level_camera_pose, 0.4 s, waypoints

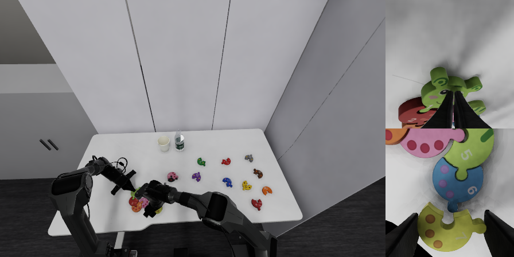R -160 844 279, -9 99 5, 59 1 81, 61. L -303 854 369, 52 84 -16, 66 -27 71, 0. Camera 880, 1 72 69, 100 -1 0
R460711320491599505559501581061 L424713342552584484566473571000

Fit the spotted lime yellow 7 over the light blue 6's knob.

R461712321491599506559501580050 L424714342551584483566474570000
